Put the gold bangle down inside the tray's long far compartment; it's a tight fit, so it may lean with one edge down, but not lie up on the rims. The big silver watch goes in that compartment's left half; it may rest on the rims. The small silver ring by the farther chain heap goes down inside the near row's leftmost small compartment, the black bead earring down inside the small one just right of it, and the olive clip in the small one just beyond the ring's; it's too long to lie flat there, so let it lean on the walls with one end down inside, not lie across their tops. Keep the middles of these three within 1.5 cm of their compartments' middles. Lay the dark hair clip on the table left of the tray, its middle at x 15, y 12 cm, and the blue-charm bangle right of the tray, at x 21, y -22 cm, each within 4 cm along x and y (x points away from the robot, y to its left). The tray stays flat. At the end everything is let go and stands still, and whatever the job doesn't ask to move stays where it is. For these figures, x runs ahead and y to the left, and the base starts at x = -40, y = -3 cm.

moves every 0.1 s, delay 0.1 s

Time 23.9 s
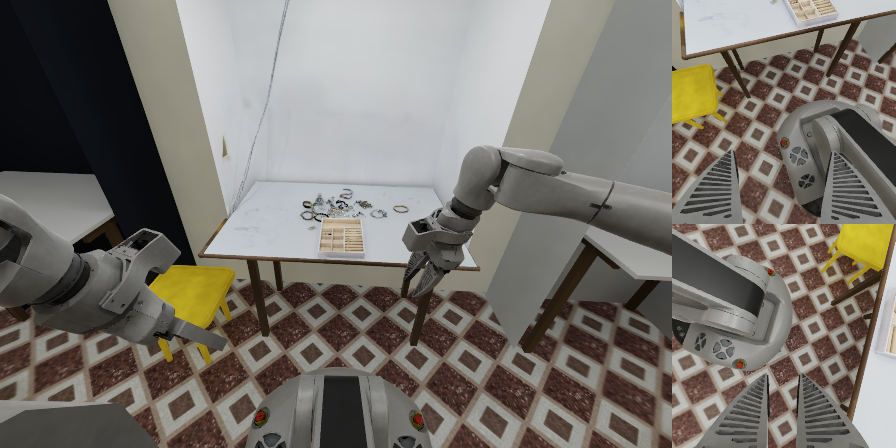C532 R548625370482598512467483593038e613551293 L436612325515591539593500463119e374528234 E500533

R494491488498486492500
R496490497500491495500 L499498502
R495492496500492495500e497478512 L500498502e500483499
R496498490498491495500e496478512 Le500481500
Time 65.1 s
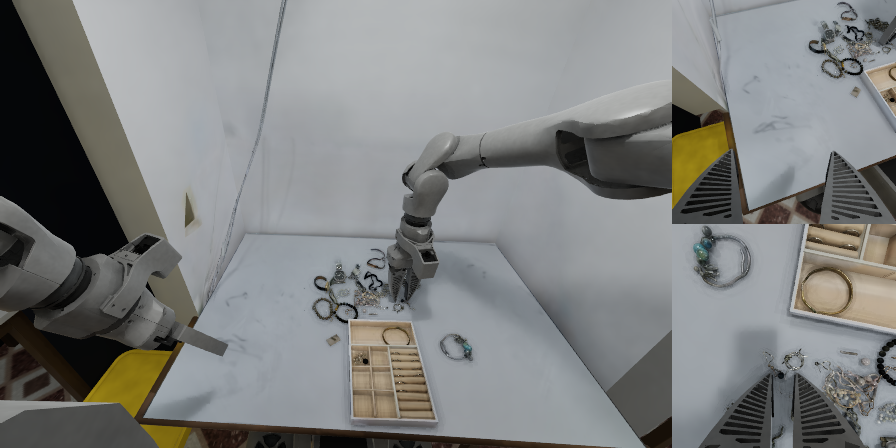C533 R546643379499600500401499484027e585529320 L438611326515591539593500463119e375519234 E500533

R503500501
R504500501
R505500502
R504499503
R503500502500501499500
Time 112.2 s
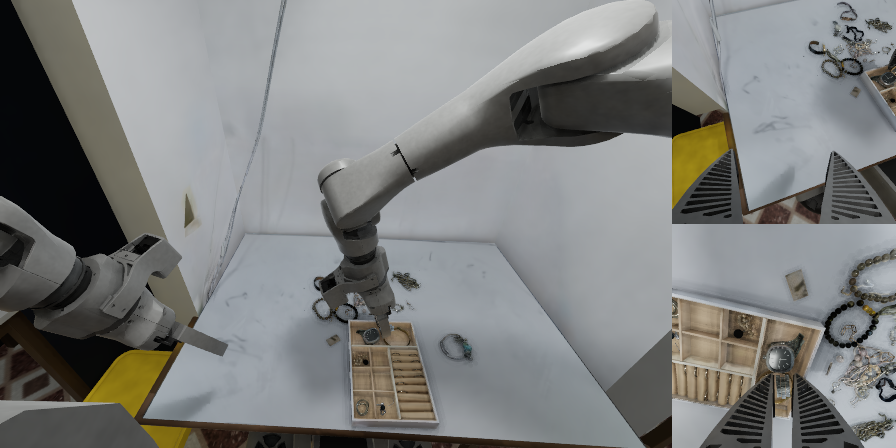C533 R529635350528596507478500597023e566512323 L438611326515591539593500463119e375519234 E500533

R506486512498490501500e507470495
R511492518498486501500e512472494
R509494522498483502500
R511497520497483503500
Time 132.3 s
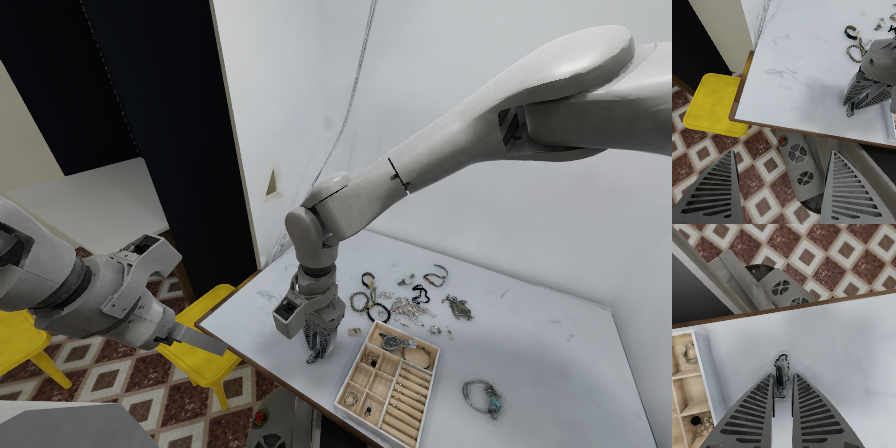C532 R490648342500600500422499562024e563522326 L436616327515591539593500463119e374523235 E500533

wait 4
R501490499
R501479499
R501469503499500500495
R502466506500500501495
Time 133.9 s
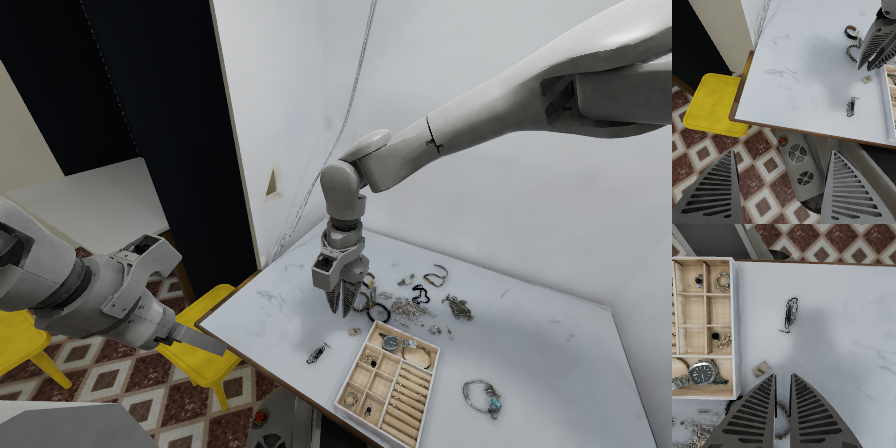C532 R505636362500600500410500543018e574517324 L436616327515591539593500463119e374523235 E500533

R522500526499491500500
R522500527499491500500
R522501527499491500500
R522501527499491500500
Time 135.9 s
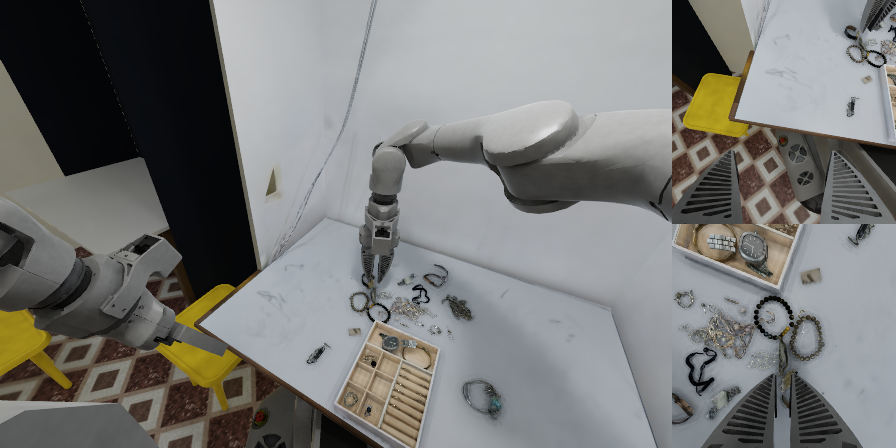C532 R527639390500600499401500512018e562538325 L436616327515591539593500463119e374523235 E500533

R497500498
R498499499
hold
hold
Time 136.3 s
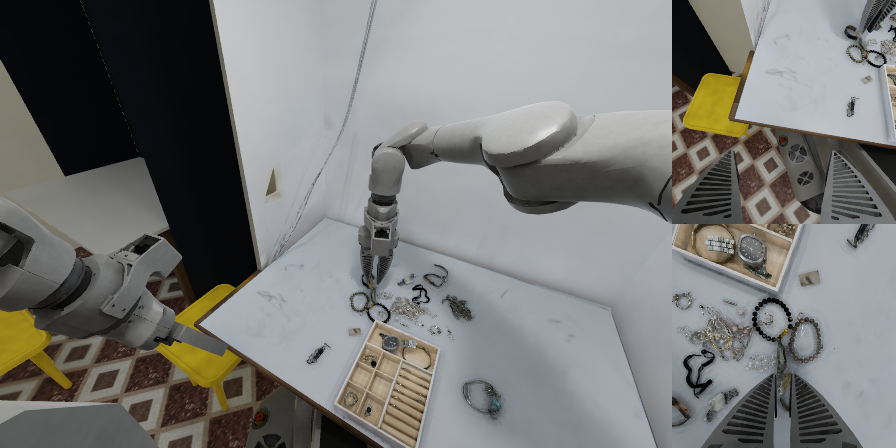C532 R526640390500600498401500512018e563538325 L436616327515591539593500463119e374523235 E500533

hold
R499505496
R499511492
R502508495
R502506497
R501507497
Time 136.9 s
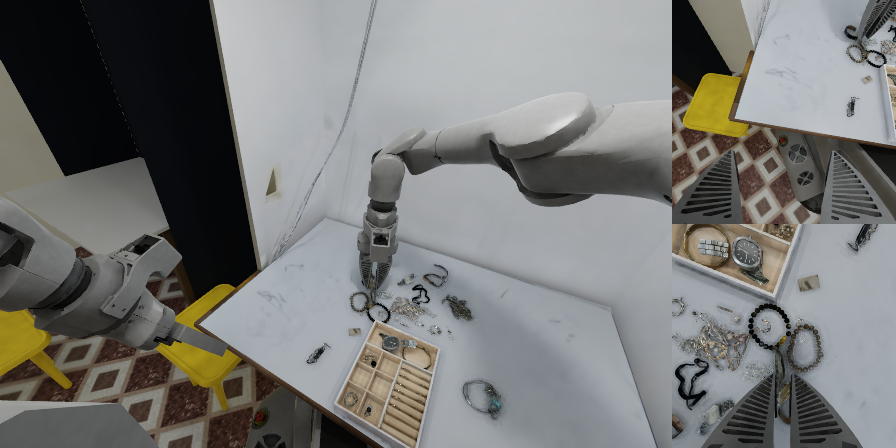C532 R525643387499600498401499512018e566536325 L436616327515591539593500463119e374523235 E500533

R502506497
R502506500
R502506501
R501506500
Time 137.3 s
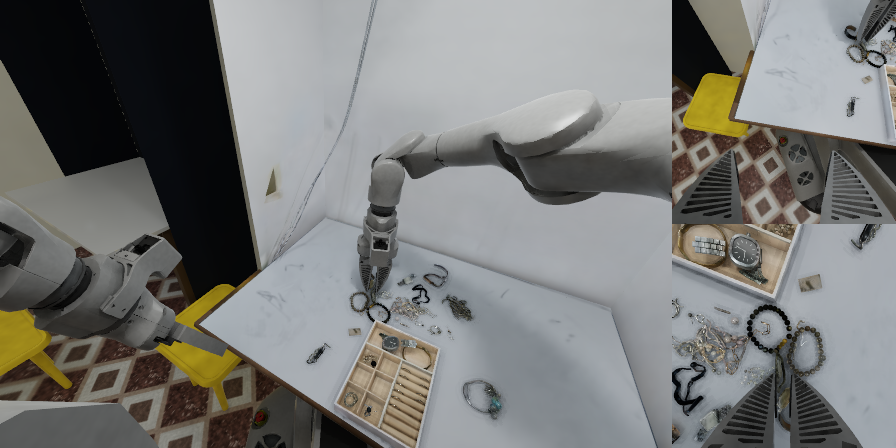C532 R525645386499600498401499513018e567536325 L436616327515591539593500463119e374523235 E500533

R501506499
R501506499
R501506499
R502505499
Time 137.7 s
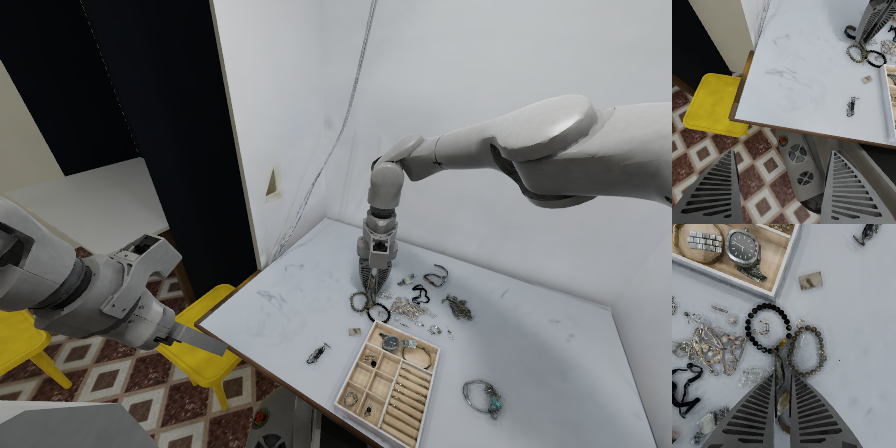C532 R525647387499600498401499513018e567537325 L436616327515591539593500463119e374523235 E500533

R501505498
R501504498
R501504498
R501504499
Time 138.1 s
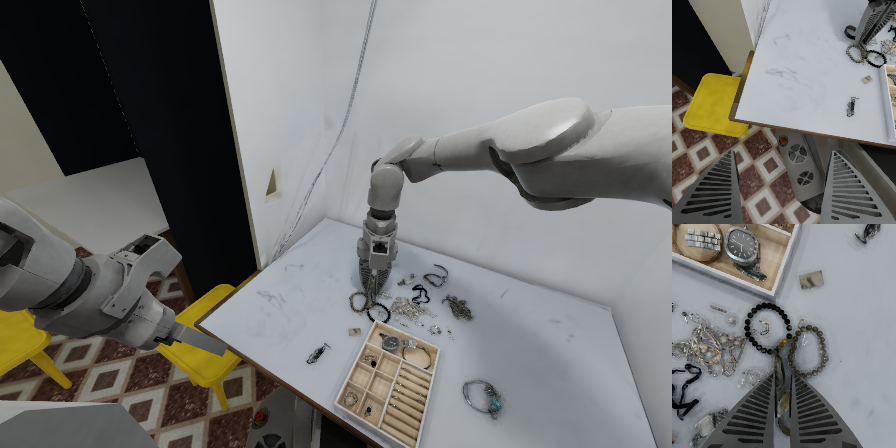C532 R525647386499600498401499513018e566537325 L436616327515591539593500463119e374523235 E500533

R502503499
R501503499
R501502499
R501502499
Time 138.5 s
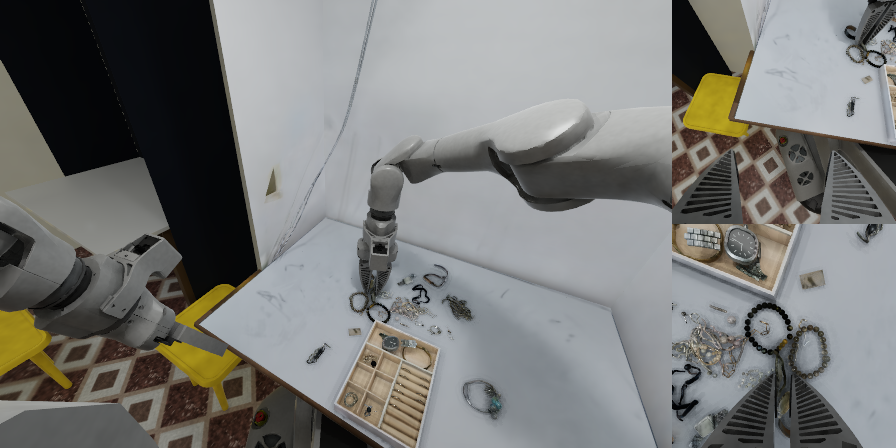C532 R526648386499600498401499513018e566537325 L436616327515591539593500463119e374523235 E500533

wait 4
R501501499
R502500499
R502500499
R502499499
R502500499
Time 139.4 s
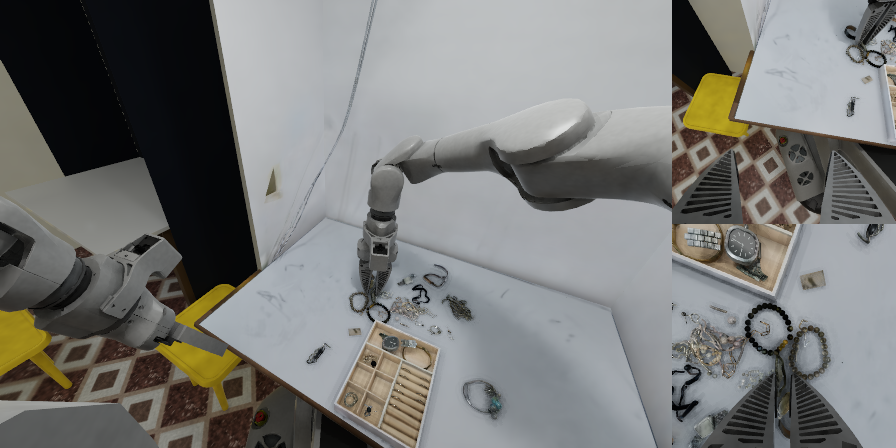C532 R526648386499600498401499512018e567537325 L436616327515591539593500463119e374523235 E500533

hold
hold
R502501501
R502501501
R502502500
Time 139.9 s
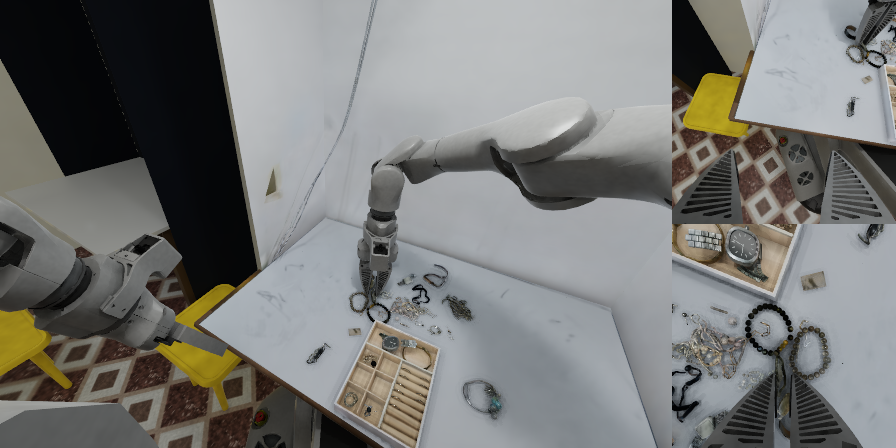C532 R526648386499600498401499513018e567537325 L436616327515591539593500463119e374523235 E500533

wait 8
R501500500
R501498500
hold
hold
R502499500
R503499500
R503499501
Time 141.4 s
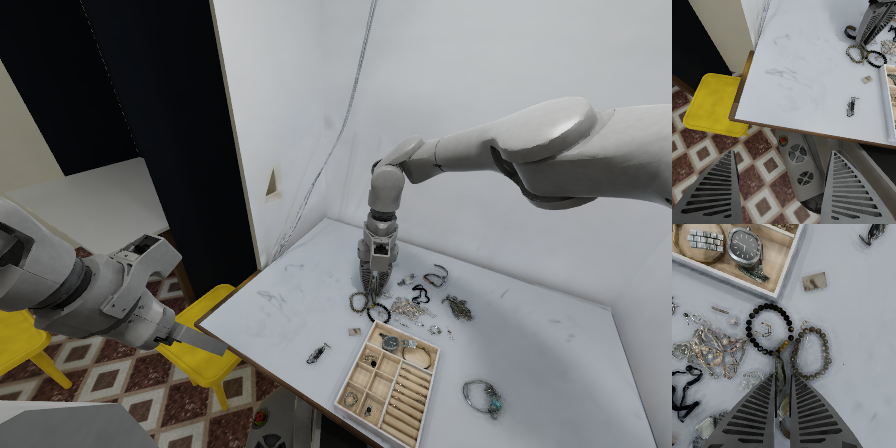C532 R526648386499600498401500512018e567537325 L436616327515591539593500463119e374523235 E500533

R502499501
R501500501
R500501502
R500501502
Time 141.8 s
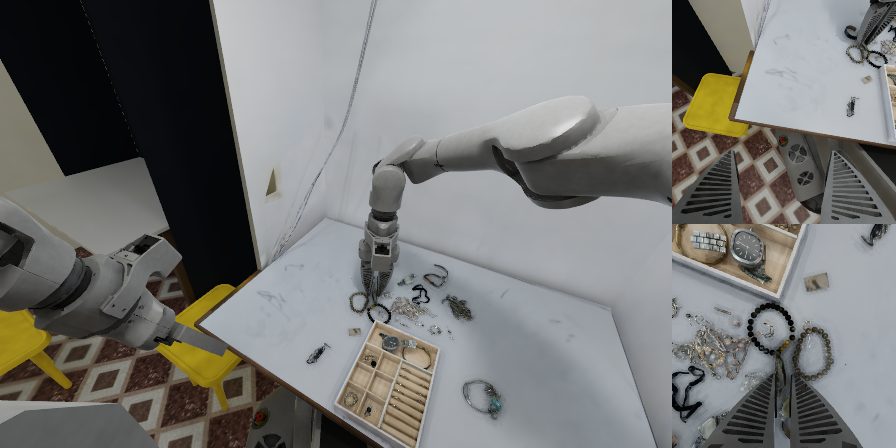C532 R527648386499600498401500513018e567537325 L436616327515591539593500463119e374523235 E500533

R499502500
R499502499
R499502499
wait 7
R498501499
R497501499
R496501499
R496501499
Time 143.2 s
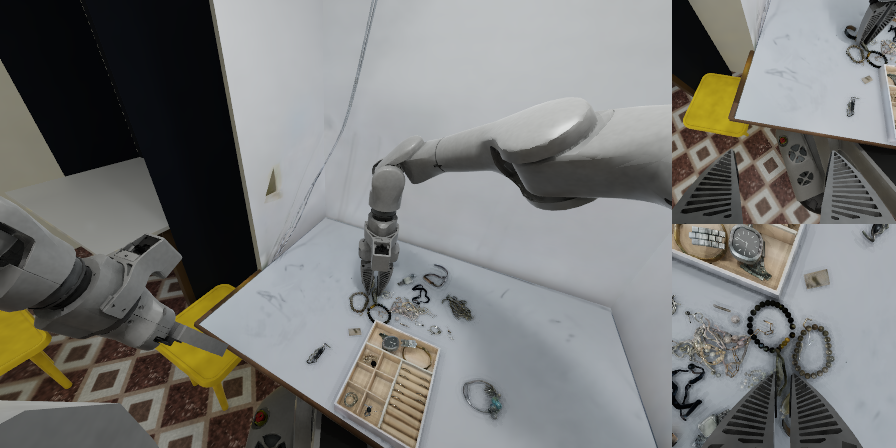C532 R527648386500600499401500512018e567537325 L436616327515591539593500463119e374523235 E500533

R497499499
R497497499
R497495499
R497494499
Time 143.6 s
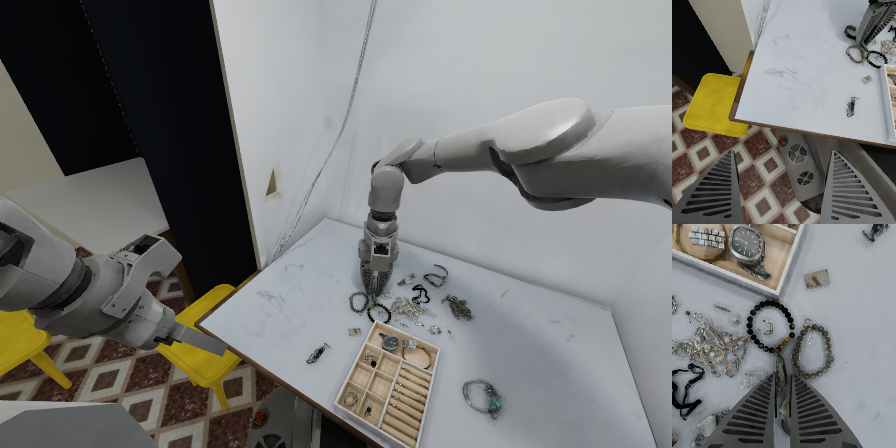C532 R526648386500600498401500512018e567537325 L436616327515591539593500463119e374523235 E500533

R499494501
R501496502
R500497502
R499497502
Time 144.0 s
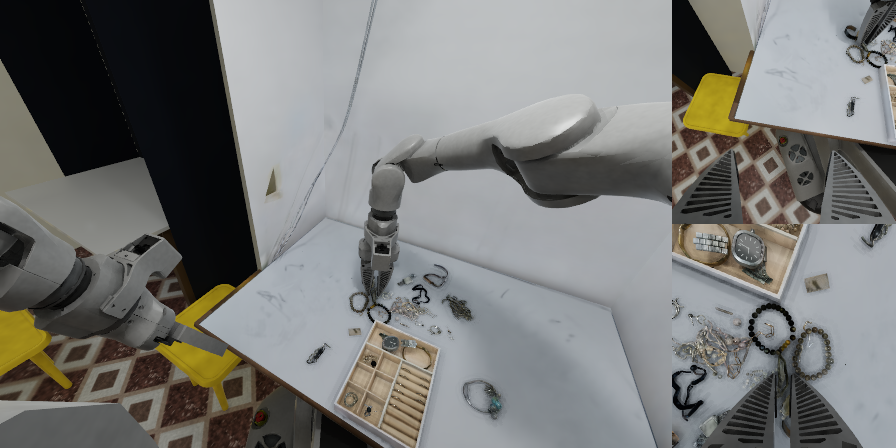C532 R527647385500600498401500512018e568536325 L436616327515591539593500463119e374523235 E500533

R499497502
R499497502
R498497502
R498497503
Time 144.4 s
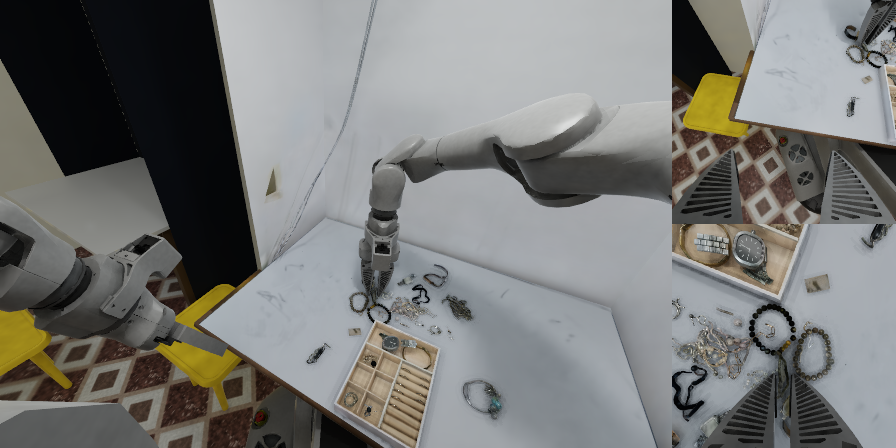C532 R527647386500600498401500512018e568536325 L436616327515591539593500463119e374523235 E500533

R499498502
hold
R498499499
R498499499
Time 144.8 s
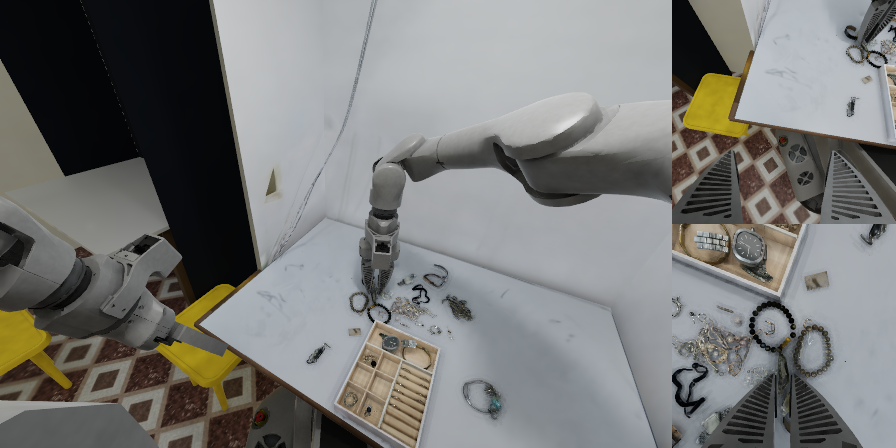C532 R527646386500600498401500512018e568536325 L436616327515591539593500463119e374523235 E500533

hold
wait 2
R498500501
R496500501
R497502499
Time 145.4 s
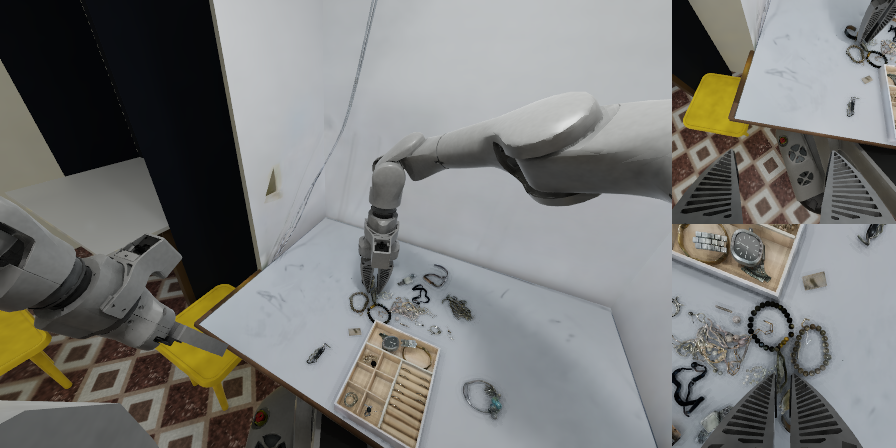C532 R526646387499600499401500513018e567536325 L436616327515591539593500463119e374523235 E500533

R499504497
R499505498
R500505498
R500505498
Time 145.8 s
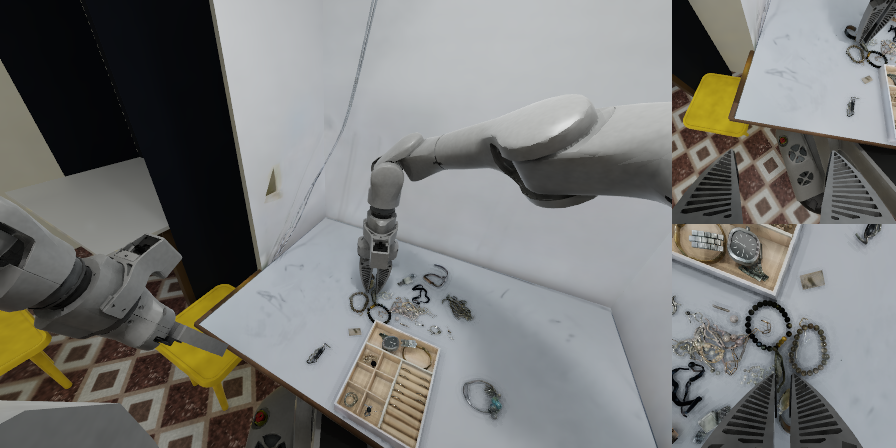C532 R526647387499600499401500513018e567537325 L436616327515591539593500463119e374523235 E500533

R500505498
R500505498
R501503499
R500503499500499499495
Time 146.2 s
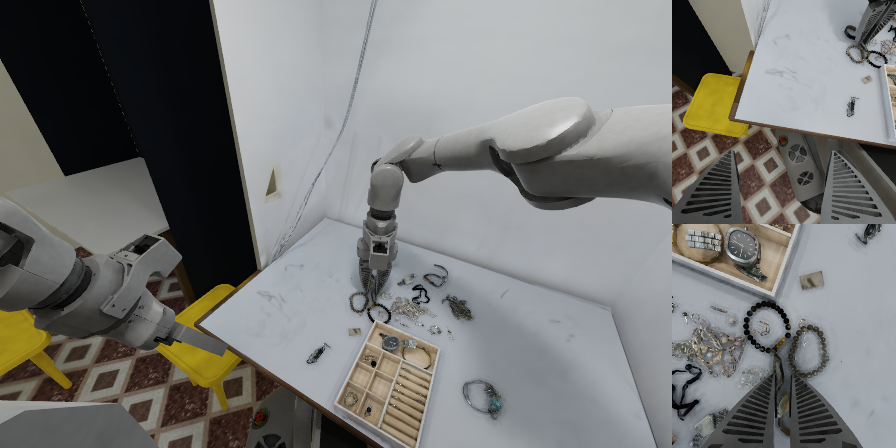C532 R525647386499600498401499513018e566537325 L436616327515591539593500463119e374523235 E500533

R500503499500499499495
R500503499
R499502499
R499502499
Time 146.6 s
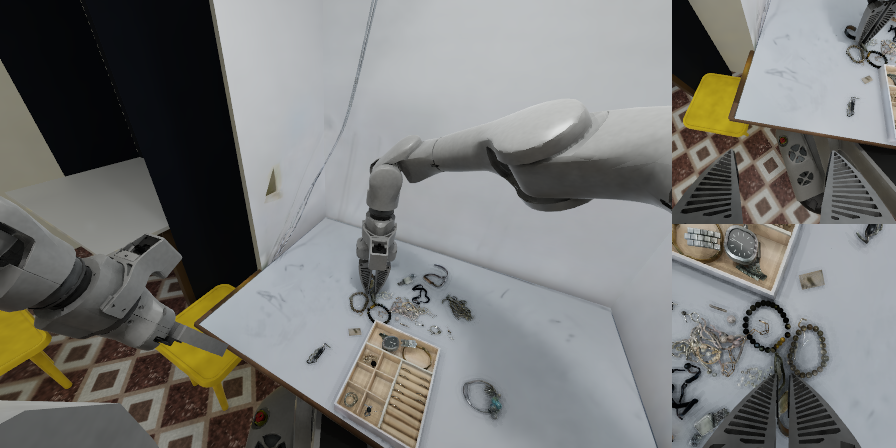C532 R525647387500600498401500512014e566537325 L436616327515591539593500463119e374523235 E500533

R499502499
R499500499
R499498499
R499497499
R500496499
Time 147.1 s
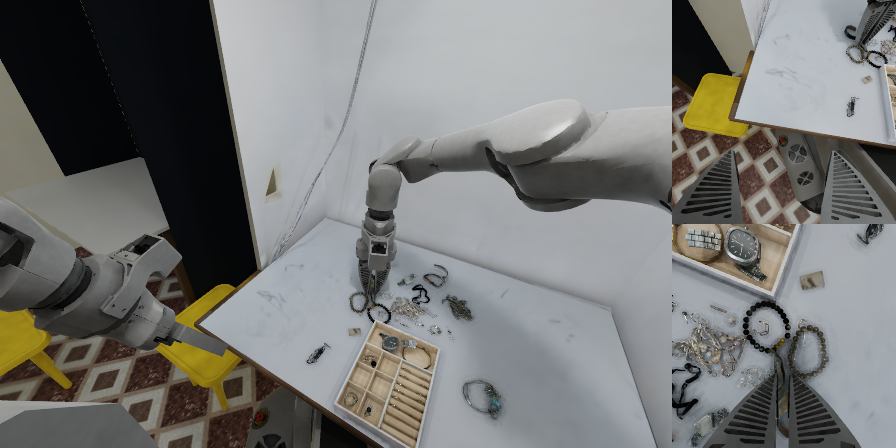C532 R525647386500600498401500512014e566537325 L436616327515591539593500463119e374523235 E500533

R501496501500500500505
R502497502501501500505
Re504497500
R501498502
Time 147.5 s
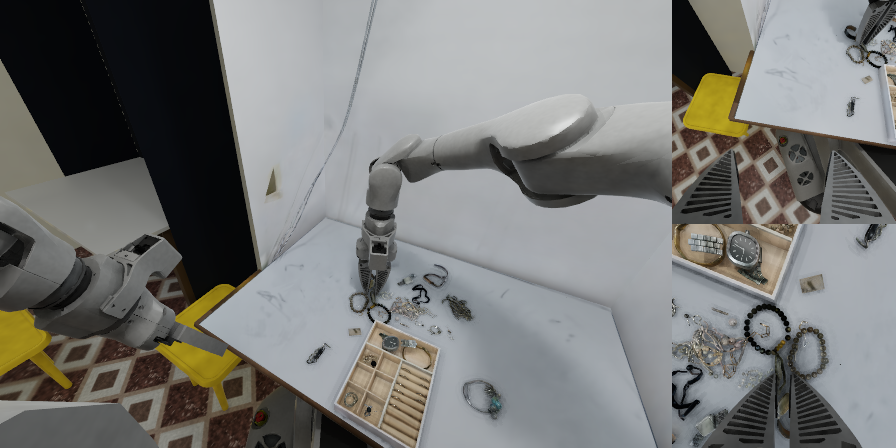C532 R525647386500600498401500512017e567536325 L436616327515591539593500463119e374523235 E500533

R502499502
R502500501
R502500501
R502500501
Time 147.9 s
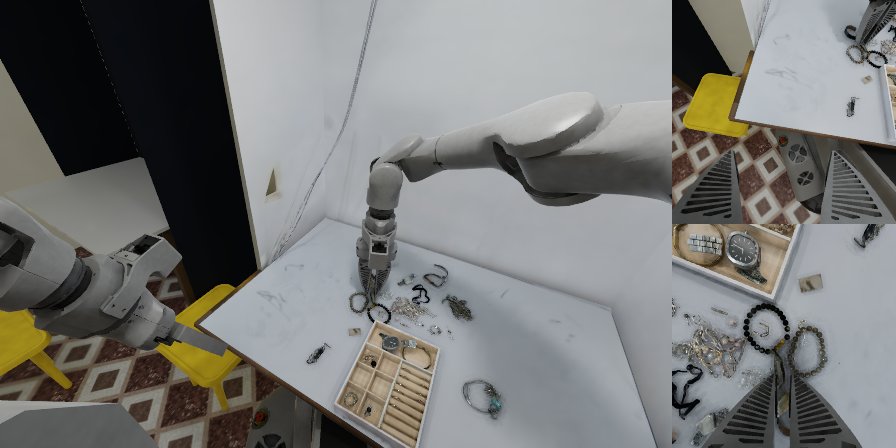C532 R525646386500600499401500512017e567536325 L436616327515591539593500463119e374523235 E500533

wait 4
R501500503
R503501504500502500500
R502503502499502500500
R500503501499503501500
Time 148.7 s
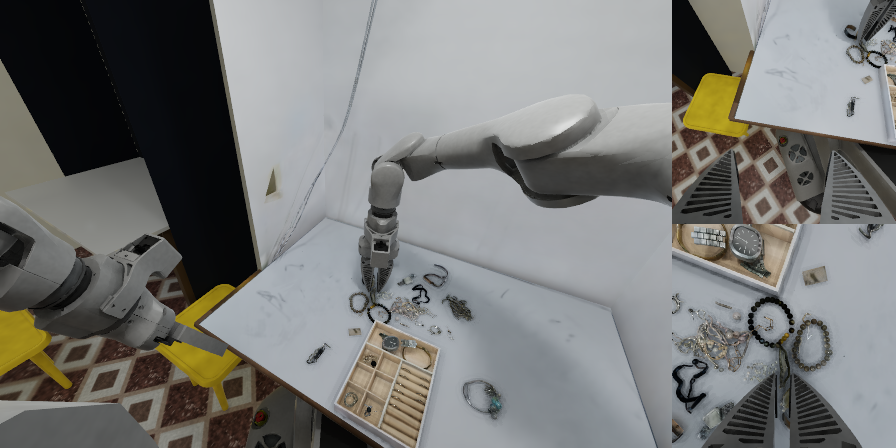C532 R528646388501600500401501515017e567537325 L436616327515591539593500463119e374523235 E500533

R497503498
R497502498
R496502497
R496503497
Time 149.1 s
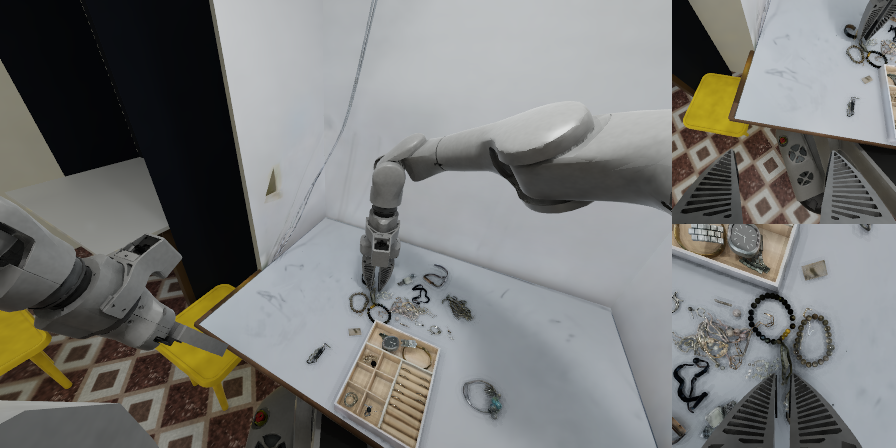C532 R528646389501600500401501516017e566538325 L436616327515591539593500463119e374523235 E500533

R496504496
R496504496
R496503497
R496503497
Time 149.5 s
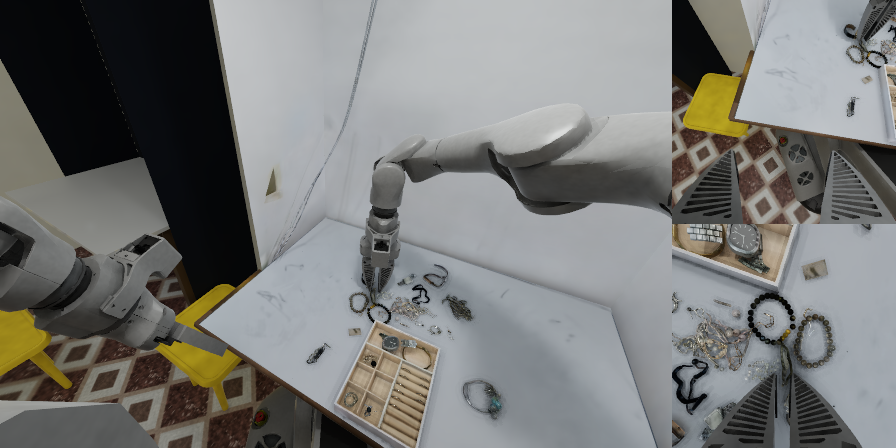C532 R528647389501600499401501517017e566539324 L436616327515591539593500463119e374523235 E500533

R496504497
R496504497
R496503497
R496502497
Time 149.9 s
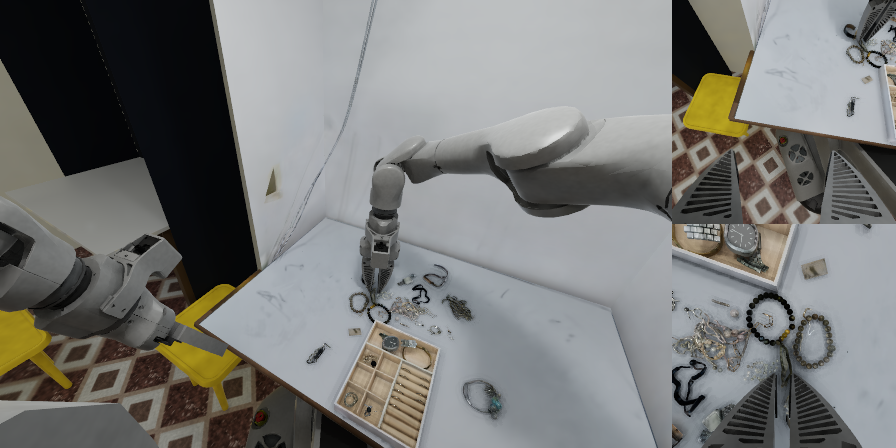C532 R528648389500600499401500517017e566540324 L436616327515591539593500463119e374523235 E500533

R497502497
R497502497
R497501498
R499501499
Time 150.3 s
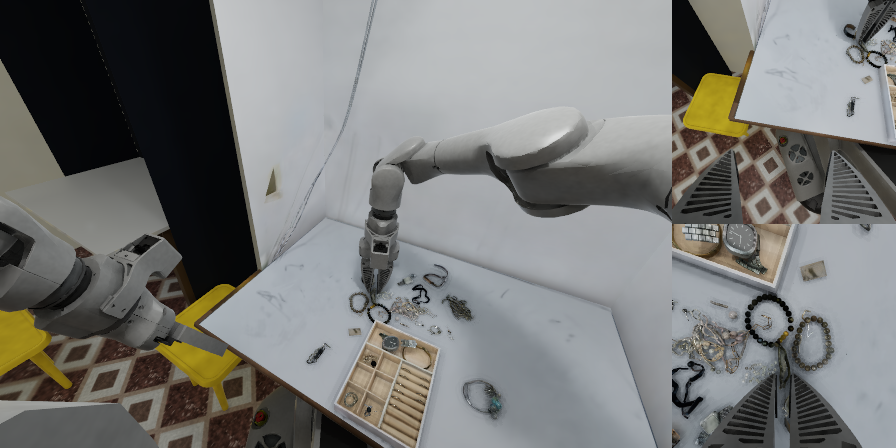C532 R527648388500600499401500516017e565540324 L436616327515591539593500463119e374523235 E500533

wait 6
R499501500
hold
hold
hold
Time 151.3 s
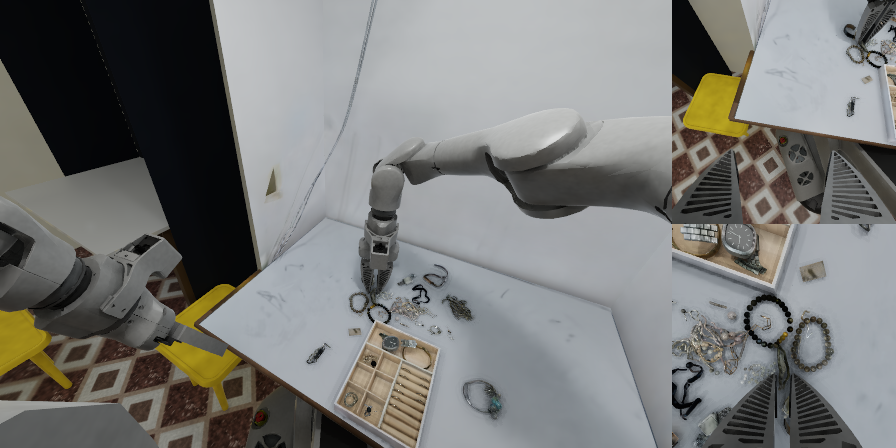C532 R527648388500600499401500516018e565540324 L436616327515591539593500463119e374523235 E500533

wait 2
R500501500500500500495
R500501500500500500495
R500501500500500500491
R499501500500500500493
R499500500500500500493
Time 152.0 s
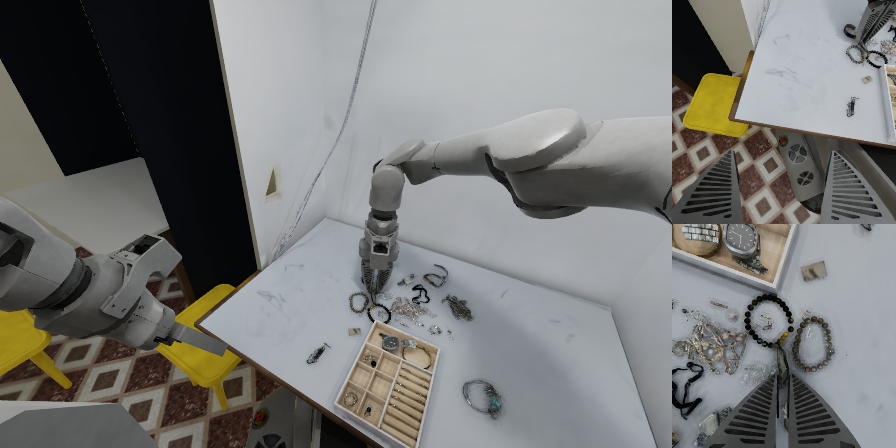C532 R527648388500600499401500516013e565540324 L436616327515591539593500463119e374523235 E500533

R499500500500500500495
R499501500500500500495
R499501500500500500505
hold
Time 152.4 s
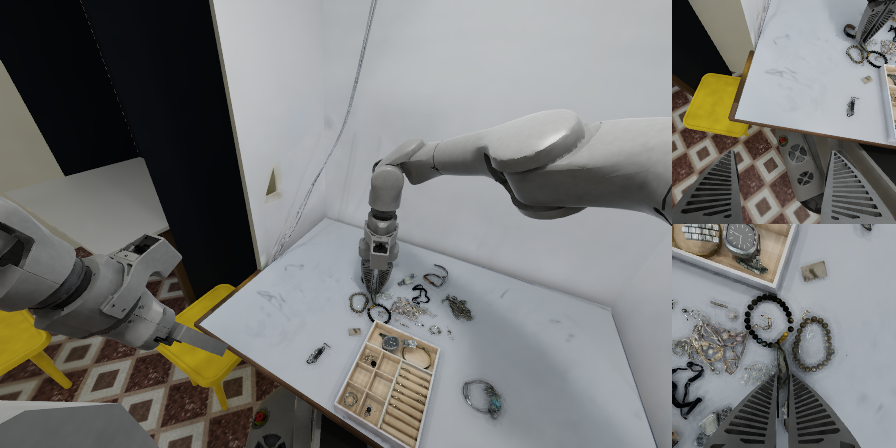C532 R527648388500600499401500516013e565540324 L436616327515591539593500463119e374523235 E500533

R500500499
R500500499
R499500500
R499501500
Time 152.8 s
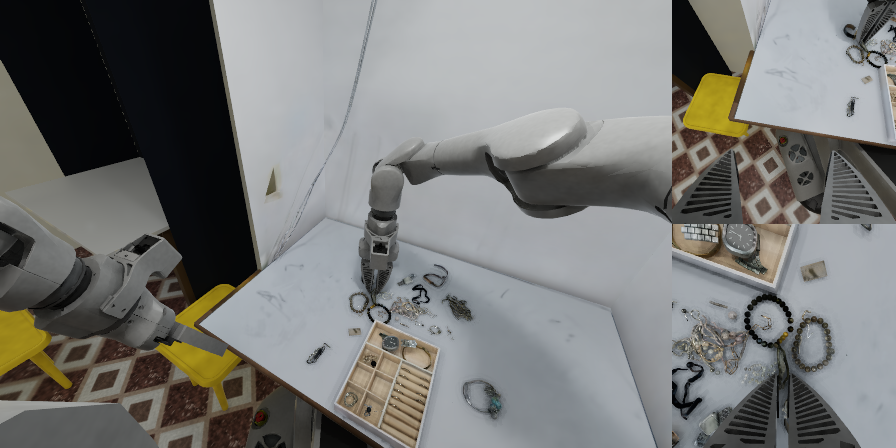C532 R527648388500600499401500516013e565540324 L436616327515591539593500463119e374523235 E500533

R500501499
hold
hold
hold
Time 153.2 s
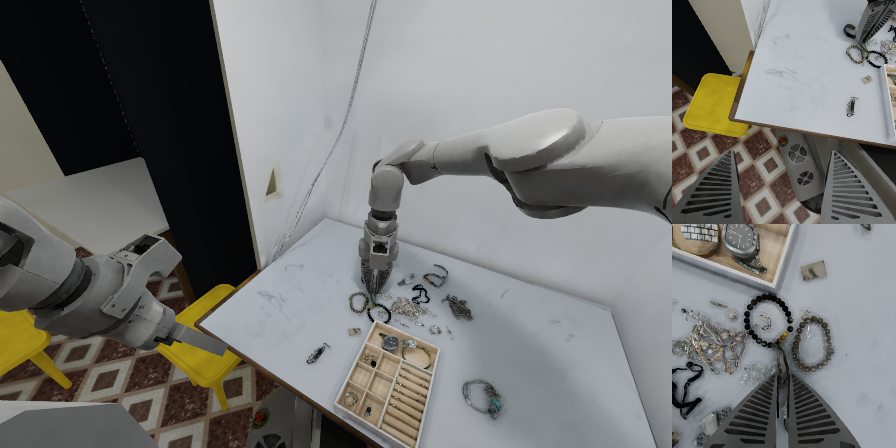C532 R527648388500600499401500516013e565540324 L436616327515591539593500463119e374523235 E500533

hold
R499498500
R499495501
R499484501
R500475501
R501466501
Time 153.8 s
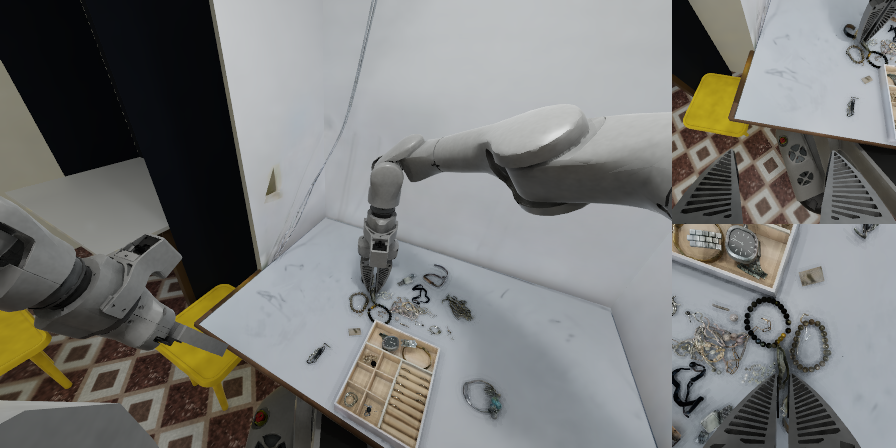C532 R526644387500600498401500515013e567536325 L436616327515591539593500463119e374523235 E500533

R501463500
R499470487499503501500
R496479475497506502500
R500487477497506501500
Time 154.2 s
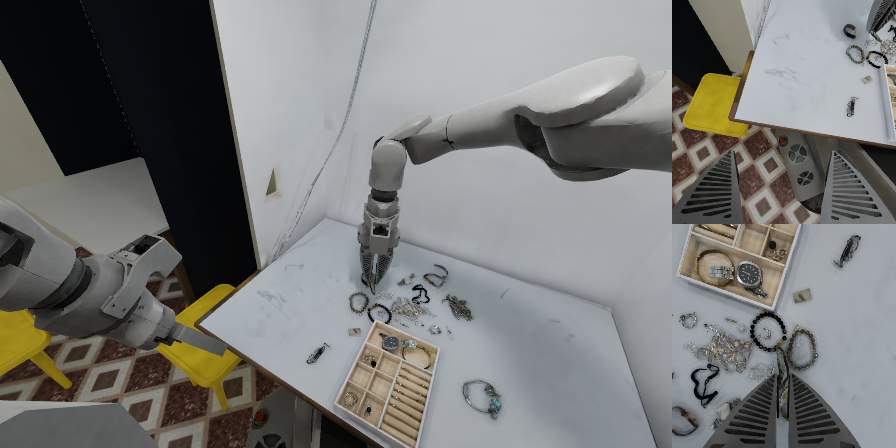C532 R524633381497600495402498518013e573526325 L436616327515591539593500463119e374523235 E500533

R502493476497506500500
R499497469496507500500
R498497466495507501500
R502497480497504500500
